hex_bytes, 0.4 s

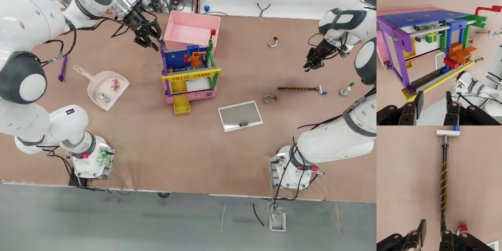R 654 938 655, -20 96 -19, 3 -19 -98, 22. L -123 724 618, 65 68 -34, 75 -64 16, 33. Camera 1090, 1 95 32, 100 -1 0

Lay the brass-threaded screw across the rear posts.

A368688877EB8F183DBE978F78C789717821686994
